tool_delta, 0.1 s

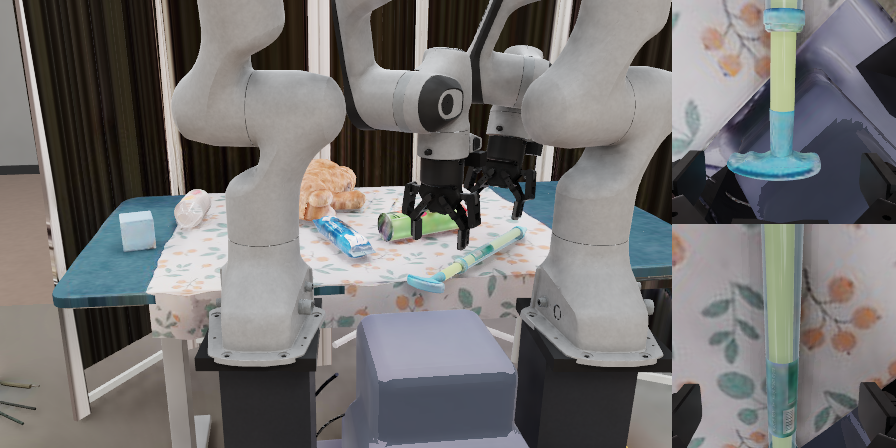R 322 367 1220, -16 97 -20, 76 0 -64, 85. L 182 368 1051, 0 100 0, 77 0 -64, 85. Camera 458, 0 30 95, 100 1 0

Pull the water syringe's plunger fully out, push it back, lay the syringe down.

R500500500500500500498 L501500502500500500497
